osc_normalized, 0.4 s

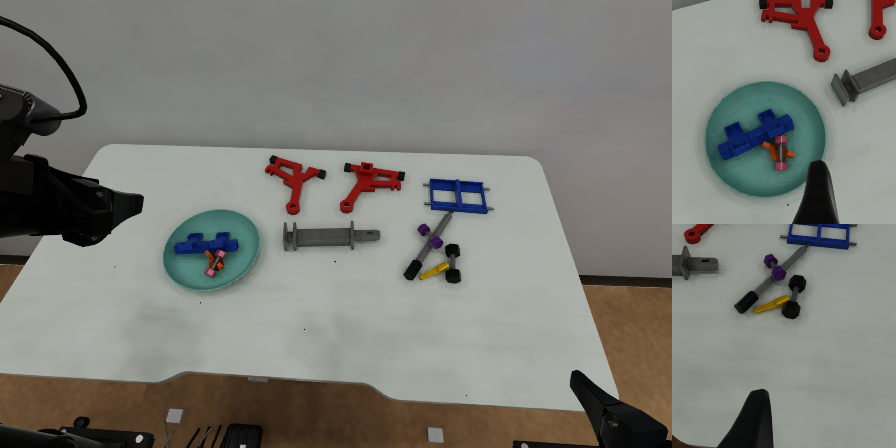R 95 -285 305, 78 9 -63, 12 -99 2, 99. L 241 247 365, 66 -24 -71, -32 -95 2, 53. Camera 10 -9 658, 58 3 -82, 6 -100 0

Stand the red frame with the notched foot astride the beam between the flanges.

[0.000, 0.000, 0.000, 0.000, 0.000, 0.000, -0.99, 0.264, -0.082, -0.068, -0.004, 0.030, -0.040, -0.05]
